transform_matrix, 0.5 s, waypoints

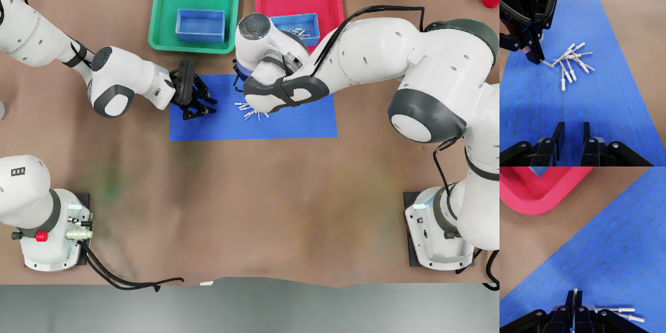R 364 -18 29, 1 1 -100, -62 -78 -1, 5. L 313 104 17, -7 -69 -72, -99 11 0, 24. Camera -158 -23 1257, 23 1 -97, 0 -100 -1
right matrix: 0.782 -0.623 0.014 0.364 -0.624 -0.782 0.008 -0.018 0.005 -0.015 -1.000 0.029; gripper: 0.005
left matrix: -0.076 -0.994 -0.073 0.313 -0.714 0.105 -0.692 0.104 0.696 -0.001 -0.718 0.017; gripper: 0.024

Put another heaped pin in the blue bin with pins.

right matrix: 0.783 -0.622 0.003 0.356 -0.622 -0.783 -0.001 -0.030 0.003 -0.002 -1.000 0.085; gripper: 0.000
left matrix: -0.074 -0.995 -0.071 0.315 -0.713 0.102 -0.694 0.105 0.698 -0.001 -0.716 0.015
